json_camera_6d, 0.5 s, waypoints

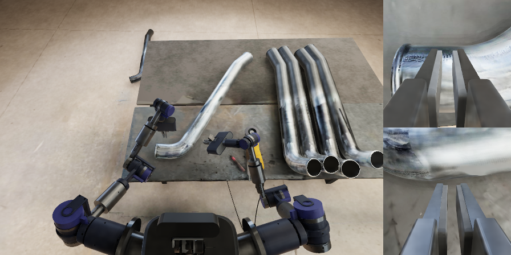R 88 91 1338, -58 3 81, 58 -69 43, 6. L -169 53 1383, 2 58 81, 100 4 -6, 7. Camera 1331, -2 -53 -85
{"right": {"position": [0.088, 0.091, 1.338], "rotation": [-0.574, -0.722, -0.388, 0.577, -0.692, 0.434], "gripper": 0.006}, "left": {"position": [-0.169, 0.053, 1.383], "rotation": [0.066, -0.812, 0.579, 0.998, 0.039, -0.058], "gripper": 0.007}}

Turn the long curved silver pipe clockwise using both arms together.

{"right": {"position": [0.045, 0.081, 1.347], "rotation": [-0.532, -0.700, -0.476, 0.554, -0.713, 0.430], "gripper": 0.000}, "left": {"position": [-0.147, 0.038, 1.390], "rotation": [0.077, -0.811, 0.581, 0.997, 0.048, -0.065], "gripper": 0.000}}
